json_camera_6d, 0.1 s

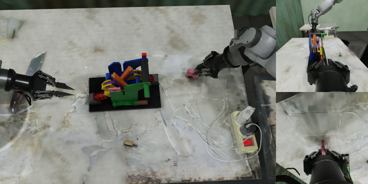R 203 -70 1045, -48 20 85, -24 91 -35, 12. L -213 0 920, 90 18 40, -3 93 -37, 17. Camera 996, 0 -35 -94
{"right": {"position": [0.203, -0.070, 1.045], "rotation": [0.842, 0.374, 0.389, -0.241, 0.906, -0.347], "gripper": 0.012}, "left": {"position": [-0.213, 0.000, 0.920], "rotation": [0.435, -0.318, -0.842, -0.030, 0.930, -0.366], "gripper": 0.017}}

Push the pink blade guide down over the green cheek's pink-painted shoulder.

{"right": {"position": [0.202, -0.073, 1.039], "rotation": [0.842, 0.373, 0.389, -0.241, 0.907, -0.346], "gripper": 0.000}, "left": {"position": [-0.213, 0.000, 0.920], "rotation": [0.435, -0.319, -0.842, -0.029, 0.930, -0.367], "gripper": 0.017}}
